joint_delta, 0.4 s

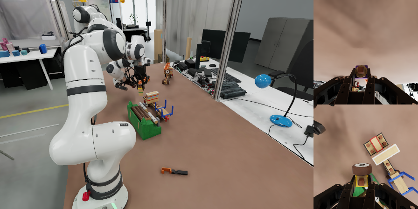R joints 86 29 -29 -90 16 116 -11, 314 76 212, -1 -1 -100, 91 -42 -1, 31. L joints -42 -3 0 -165 83 134 24, 331 415 73, 55 44 -71, -63 78 -1, 31. Camera 53 -936 716, 30 79 -53, 93 -36 0

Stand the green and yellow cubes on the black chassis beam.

R528470463464505500700469 L500500500500500500500469
